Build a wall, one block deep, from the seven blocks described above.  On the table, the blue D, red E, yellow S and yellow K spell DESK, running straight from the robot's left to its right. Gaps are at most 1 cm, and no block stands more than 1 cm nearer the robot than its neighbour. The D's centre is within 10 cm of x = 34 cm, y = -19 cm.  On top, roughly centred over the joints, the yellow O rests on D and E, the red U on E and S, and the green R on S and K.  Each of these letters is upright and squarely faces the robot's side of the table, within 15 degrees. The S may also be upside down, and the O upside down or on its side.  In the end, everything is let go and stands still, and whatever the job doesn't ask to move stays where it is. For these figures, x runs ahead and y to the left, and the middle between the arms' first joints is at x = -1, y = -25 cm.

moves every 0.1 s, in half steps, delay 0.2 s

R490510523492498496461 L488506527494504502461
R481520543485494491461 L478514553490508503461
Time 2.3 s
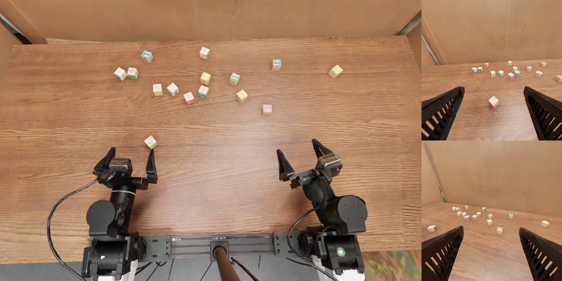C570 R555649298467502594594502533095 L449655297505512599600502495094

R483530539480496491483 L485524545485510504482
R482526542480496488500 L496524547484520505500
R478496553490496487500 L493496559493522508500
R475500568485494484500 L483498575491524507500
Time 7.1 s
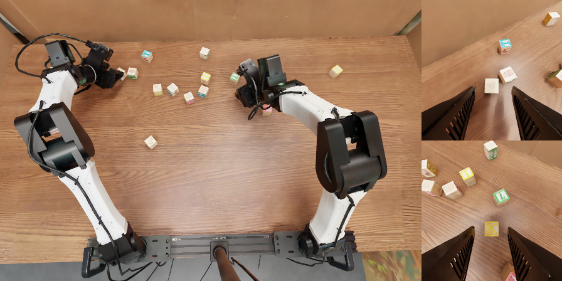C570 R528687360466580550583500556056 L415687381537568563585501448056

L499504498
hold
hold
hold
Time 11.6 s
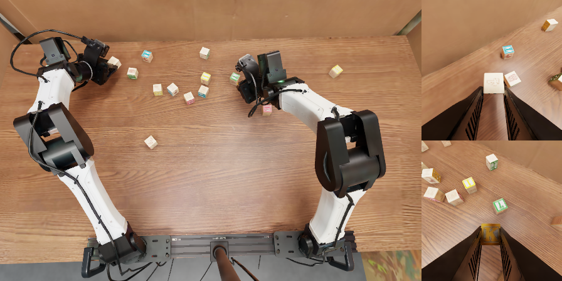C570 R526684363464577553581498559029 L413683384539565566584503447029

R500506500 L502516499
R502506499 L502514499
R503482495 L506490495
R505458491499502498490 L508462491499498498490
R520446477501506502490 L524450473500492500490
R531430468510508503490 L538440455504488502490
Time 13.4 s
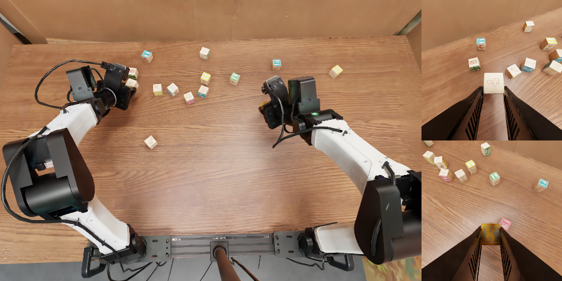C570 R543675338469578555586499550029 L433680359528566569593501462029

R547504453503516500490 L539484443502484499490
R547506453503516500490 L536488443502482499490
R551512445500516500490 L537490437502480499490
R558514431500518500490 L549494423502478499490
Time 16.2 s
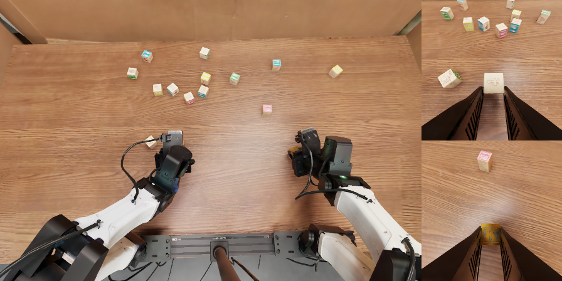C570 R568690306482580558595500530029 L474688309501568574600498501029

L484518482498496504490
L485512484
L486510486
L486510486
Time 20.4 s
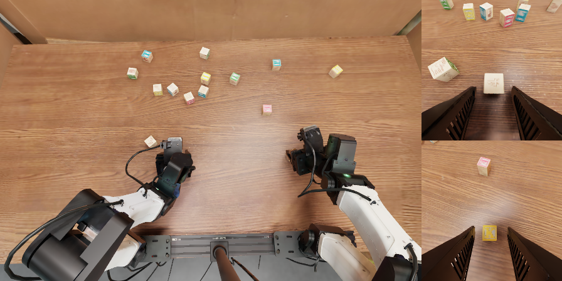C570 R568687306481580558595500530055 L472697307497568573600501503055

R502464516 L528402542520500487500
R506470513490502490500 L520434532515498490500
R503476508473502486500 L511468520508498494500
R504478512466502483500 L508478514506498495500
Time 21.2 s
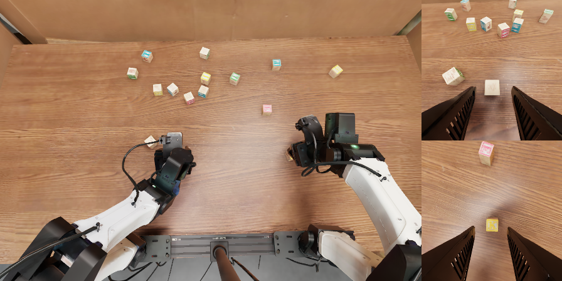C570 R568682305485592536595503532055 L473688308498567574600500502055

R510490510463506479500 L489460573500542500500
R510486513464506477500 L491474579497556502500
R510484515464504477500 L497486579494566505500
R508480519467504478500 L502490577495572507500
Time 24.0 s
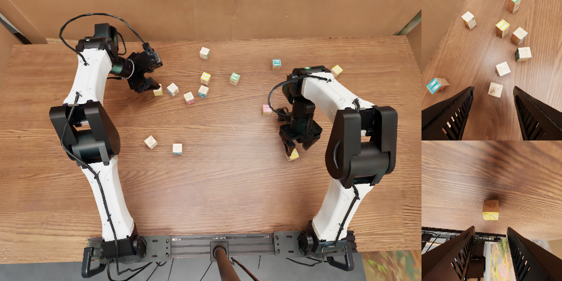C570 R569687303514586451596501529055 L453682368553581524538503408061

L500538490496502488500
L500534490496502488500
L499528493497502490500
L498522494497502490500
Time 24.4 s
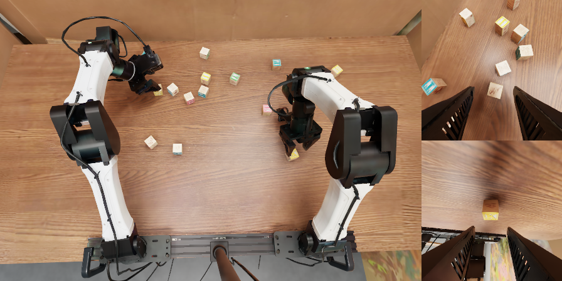C570 R569687303514586451596501529055 L453684368553581524538503407061

L498520494497502490500
L498518494497502490500
L498516494498502488500
L499514496498502488500
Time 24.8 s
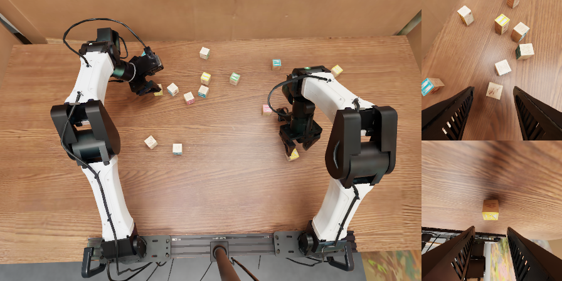C570 R569687303514586451596501529055 L453685367553581523538502407061

L499512496498502491500
L500510497498502494500
L503504498
hold
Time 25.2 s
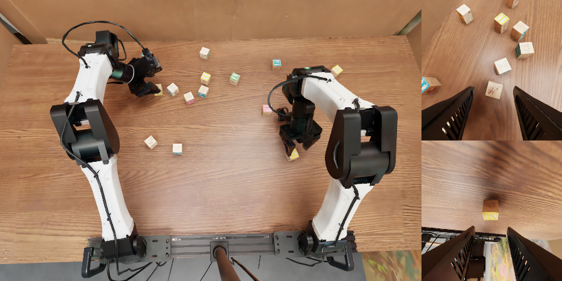C570 R569687303514586451596501529055 L453687367556580522537500407061

L502494499
L500496500
hold
hold
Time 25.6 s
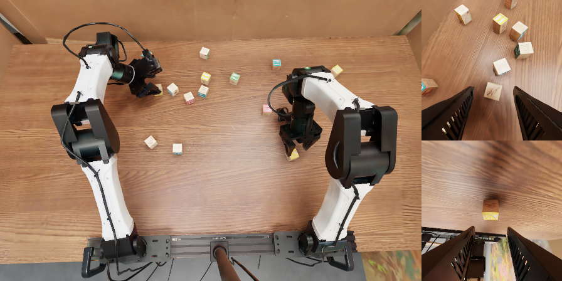C570 R569687303514586451596501529055 L453688367557579522537499407061

L498496501
L498496501
L500496503
L500496503
R498514501 L497510502503498500500
R497528502 L495524504504498502500
R497538500 L497538500
R498540494 L496540495
R499534496 L496536495
R499528496 L498538494
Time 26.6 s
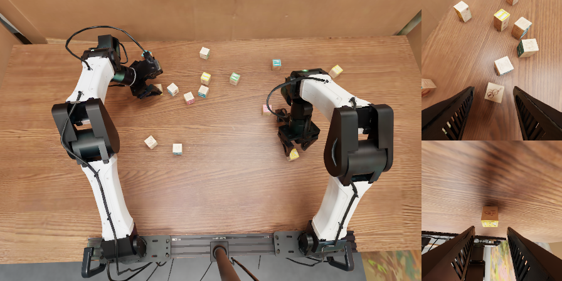C570 R569691304514587452596501529055 L453691367557579524537501407061

R499520496 L497536492
R499514496 L497534492494498502500
R499508498 L497530492494498502500
R499506498 L496524495
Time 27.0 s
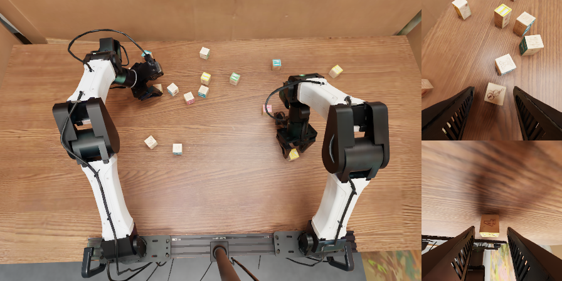C570 R569695304514586452596501529055 L453693368557578524537502407061

R499504498 L496522495
R499504498 L496522495
R499504498500500497464 L496522495496498501460
R499504498500500497464 L498520494496498501460
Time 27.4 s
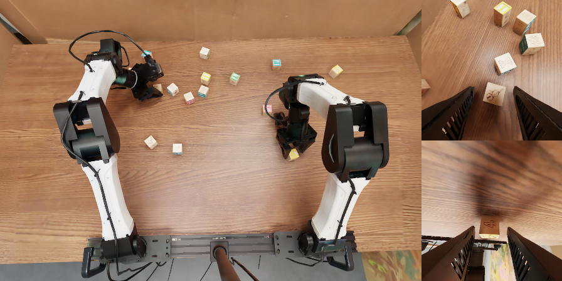C570 R569696304514586451596501529055 L453694367557579524537502407061

R499502498499500498484 L498514494497498500480
R499502498500500500492 L498514494496498501487
R499502498500500500492 L499512493496498501487
R499502498500500500492 L498512494495498504487
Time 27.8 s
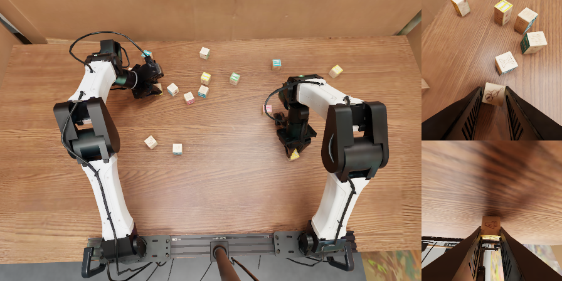C570 R569696304514586452596501528029 L453695368557578524537502407034

R497454510504500499490 L497464500501498504490
R496408518508500501490 L496416508504500505490
R497414525511500501490 L496416511507500505490
R497438538521500504490 L497420528517500505491
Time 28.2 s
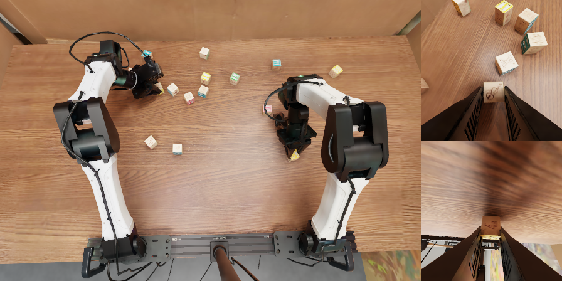C570 R569694302514585449596501528029 L453695367558579523537499407030

R498458527517500502490 L501428530521502501490
R501468517511500501490 L505428529520502499490
R501468517511500501490 L505428529519502498490
R499468518511500501490 L507428528520502497490
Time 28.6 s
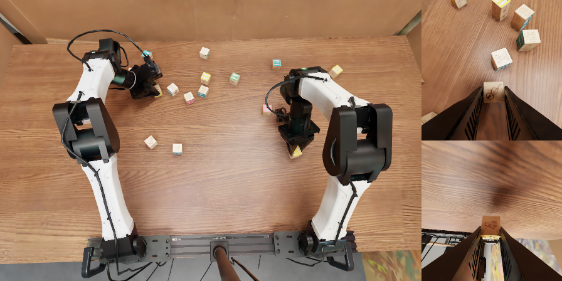C570 R568689304514586450596501529029 L452694365555581520538497408030

R500472516511500501490 L507432525518502496490
R502482512508500501490 L508446517513502497490
R501492504 L507458512510502497490
L505476503505502496490
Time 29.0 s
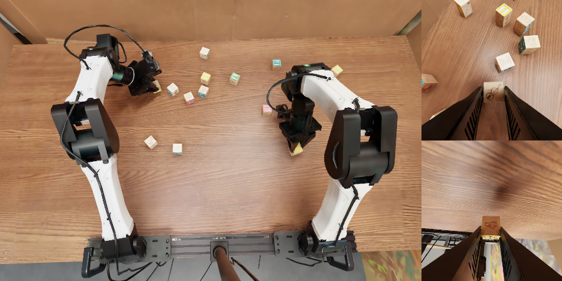C570 R568685306514588454596500529029 L451689368554580524538502408030

L503492500
hold
L502504499
L500506497
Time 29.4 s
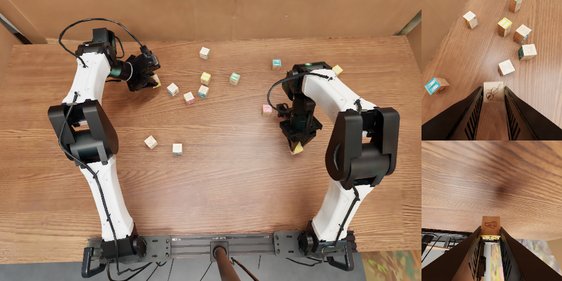C570 R568685306514588455596499529029 L452685369556579527538505407030

L499506498
L499506498
L499506498
L500506500
L502506499
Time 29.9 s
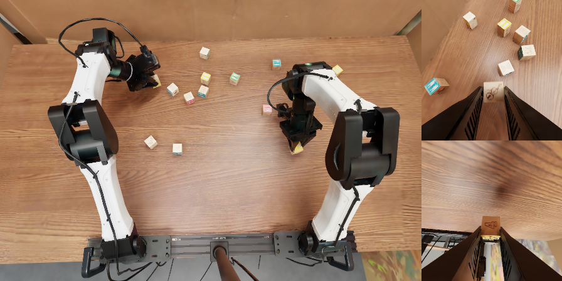C570 R568685306514588455596499529029 L452684369556579526538504407030

L500506500
R494486499503500500490 L500476497503498500490
R490472500506502501490 L501446494506498501490
R488462502508502501490 L501426494507498502490
R469466506521502504490 L505418471508492501490
R452474507532504505490 L510422454508486501490
R450486501528506506490 L509442444502484499490
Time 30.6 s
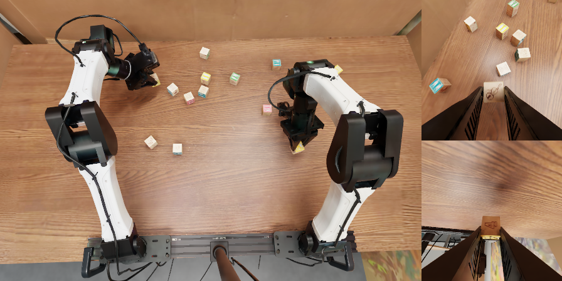C570 R568681306514589457596499529029 L452679368556578527538505408030

R447496488526508507490 L510486436495480497490
R443508486526510507490 L514530428490478497490
R448508485523510507490 L514550425483478498490
R448508485523510507490 L511566443482482499490
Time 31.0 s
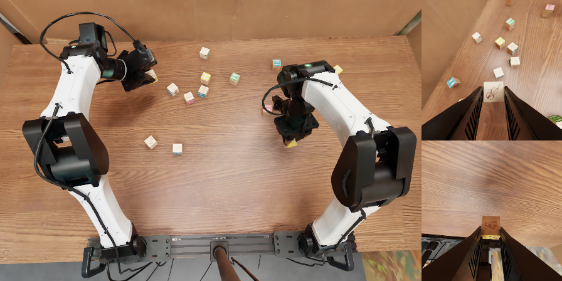C570 R560677309511596476596496528029 L453669361554575537544512411030

R449512487526510507490 L507576464484486500490
R449514484525510506490 L504586469484488500490
R440514486529512508490 L503594472483492501490
R434516488536514507490 L503602475480494501490
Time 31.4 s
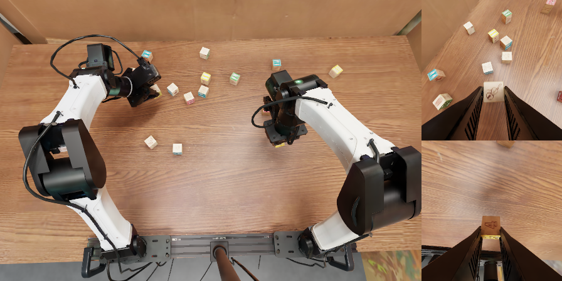C570 R551677309507600493597495526029 L455677353553576537550507414030

R432518488539514507490 L503588478480496501490
R435518485541516506490 L503576475480496501490
R443520489541518503490 L503554478486496501490
R447520491542520502490 L502544480488496502490
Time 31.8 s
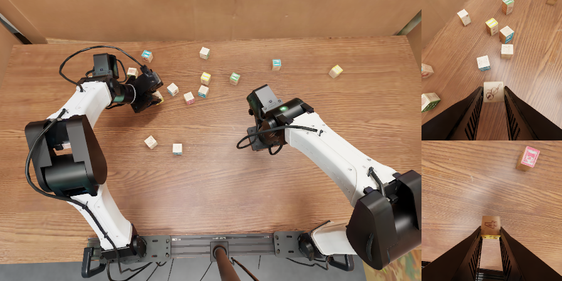C570 R537678309499599517597497523029 L455685352553577536551505414030

R448518495544520501490 L502544480487496503490
R450516499547522501490 L504542482487496503490
R451512503548522503490 L503536485488496502490
R454510506551524503490 L501526489493498501490
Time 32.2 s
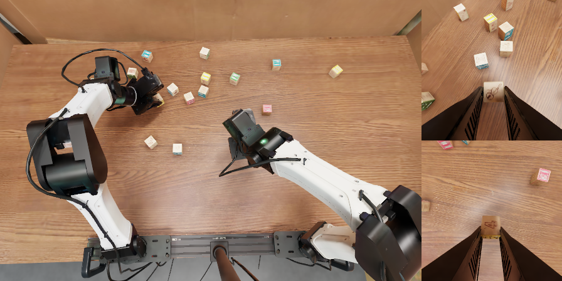C570 R522679309493591541598499520029 L455687351553578535552503414030

R455512508551524503490 L499514496
R458520508548524500490 L498504501
R464532503547524498490
R470532504546524497490
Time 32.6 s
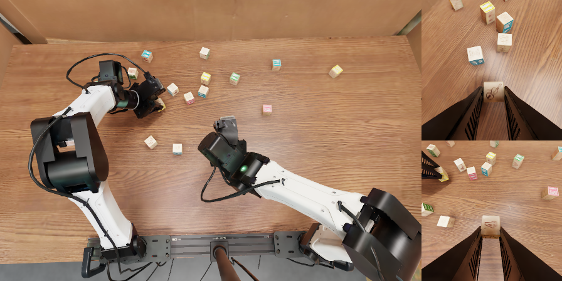C570 R506677310487574566599504515029 L456691349552579532553500415030

R494530502535522493490
R511540501527520489490
R515544503523516490490
R515552496517514489490
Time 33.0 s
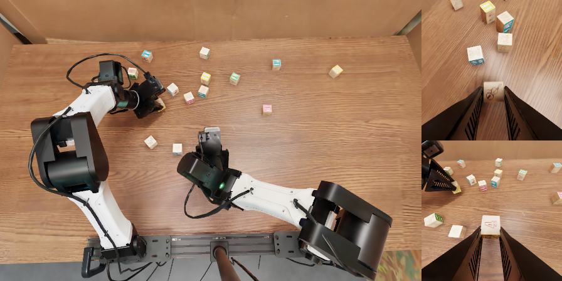C570 R496679311489558580599505510029 L456691349552579532553500415030

R522550493511510488490
R526544494508510488490
R529540495505508491490
R528542493504506489490
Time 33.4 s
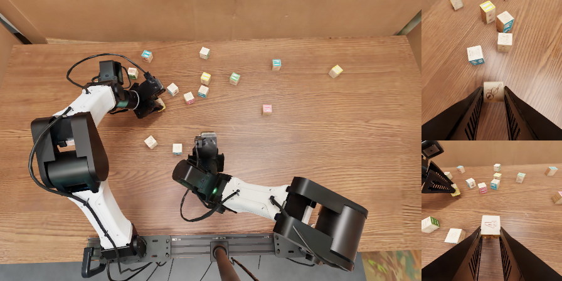C570 R495683311492552585600505507029 L456691349552579532553500415030

R527544492503506490490
R527544492501504489490
R528544490501504489490
R527540492501504489490
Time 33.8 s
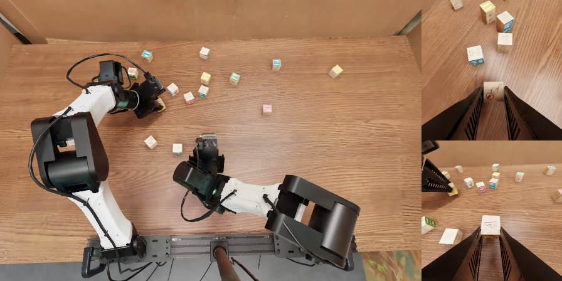C570 R495686311493550586600504505029 L456691349552579532553500415030

R525534490501504489490
R524528491500504490490
R524526491501504492490
R524526491501504492490
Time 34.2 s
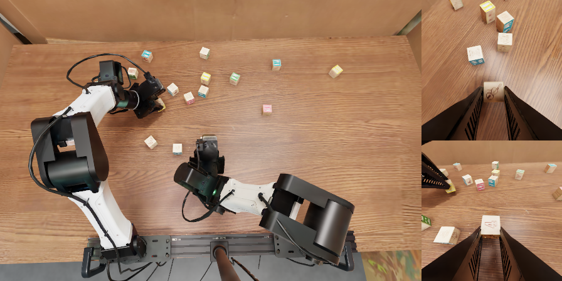C570 R495688311494550586600504505029 L456691349552579532553500415030

R524526491501504492490
R519520495501504492490
R512510498
R506502501
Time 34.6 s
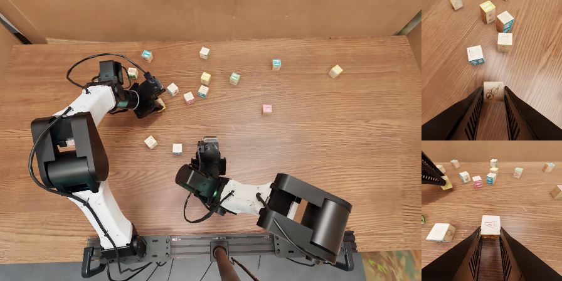C570 R497690310496551586600501505029 L456691349552579532553500415030

hold
hold
hold
hold
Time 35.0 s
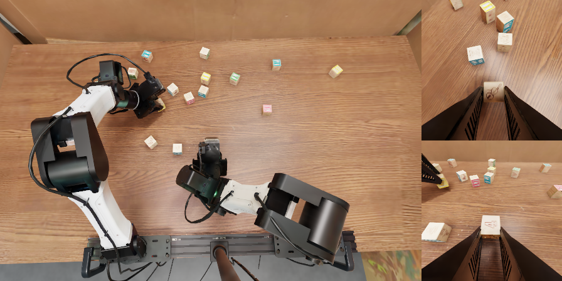C570 R499691310497550586600499503029 L456691349552579532553500415030

R496512495 L502508499
R497522492 L502518499
R498526491 L502526496
R502524496 L503532488
R500516500 L503530485
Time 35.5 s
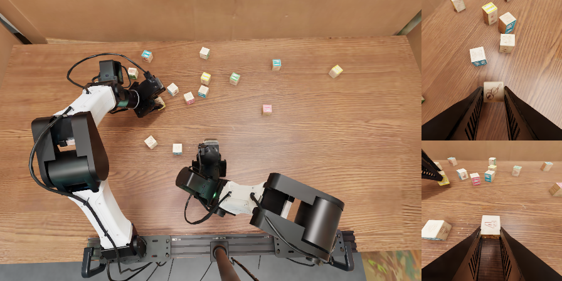C570 R498693310497550587600500504029 L456691351552579534553502415030

R501510502 L504526482494500499490
R501506502 L502520483494500499533
L504518482494500499533
L502516483494500499519
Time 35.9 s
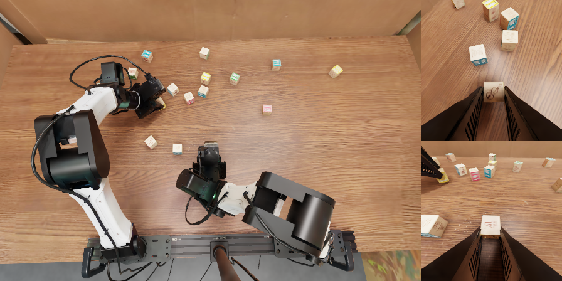C570 R498696309497550586600499504029 L455694351552578534553502415036

L504516482494500499500
L504516482494500499500
L504516482493500498500
L503510488
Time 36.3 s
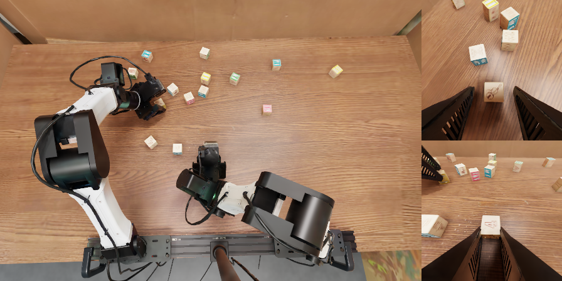C570 R498696309497550586600499504029 L455694351552578535553503415061

L502506493
L501504494
L501504494
R500498500500500500528 L500472503501500502500
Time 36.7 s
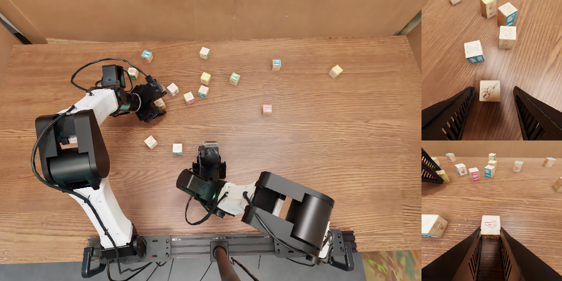C570 R498696309497550586600499504029 L456696350552579533553501415061

R500498500500500500528 L499442508504500502500
R500500500500500500516 L496412521510500503500
L494402538518500504500
L494406543524500504500
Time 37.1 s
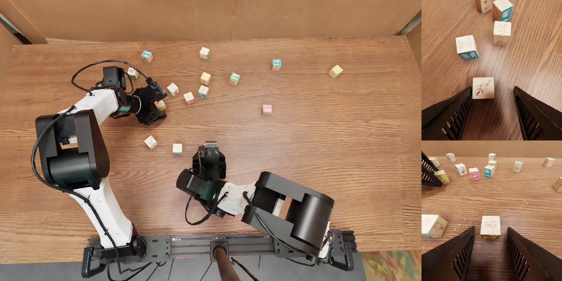C570 R498696309497550586600499504055 L456696347553580528552495415061

L495424535521500504500
L497440525515500503500
L496446524515500503500
R494470502501500504500 L496434524517500499494
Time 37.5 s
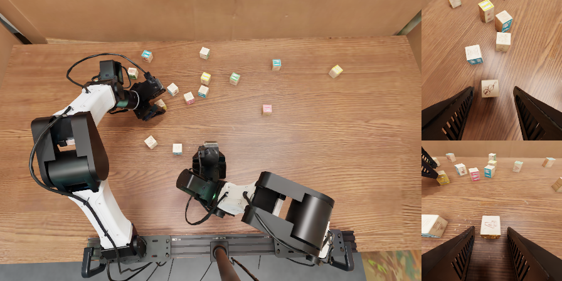C570 R498696309497550586600499504055 L456691349553580530552497415061

R489440506502500506500 L496424524519500498494
R482410509503500510500 L496420521519500495500
R470406514506498518500 L498432517515500496500
R466426515506498518500 L493444511518500484500
